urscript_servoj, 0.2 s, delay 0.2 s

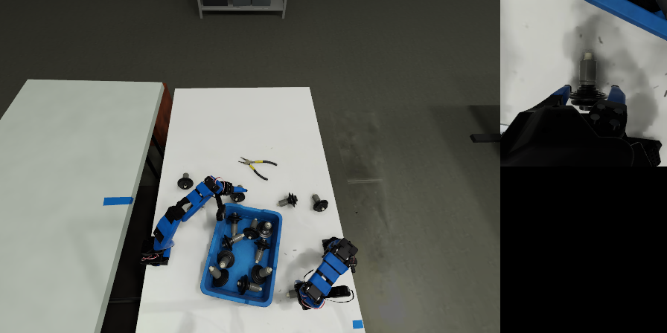R joints -43 7 -3 86 -122, -143 -166 79, -2 1 -100, 98 20 -2, 45. L joints -43 42 -55 84 -42, 205 77 87, 24 -24 -94, 7 97 -23, 88. Camera -183 9 954, 50 -2 -86, 1 -100 2
servoj([-0.7500, 0.1166, -0.0581, 1.5011, -2.1275]) # right
rq_move(153) # right
servoj([-0.7534, 0.7296, -0.9551, 1.4665, -0.7299]) # left
rq_move(58) # left

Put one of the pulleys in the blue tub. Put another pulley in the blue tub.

servoj([-0.7545, 0.1375, -0.0419, 1.4964, -2.1321]) # right
rq_move(151) # right
servoj([-0.7526, 0.7523, -0.9530, 1.4706, -0.7201]) # left
rq_move(57) # left
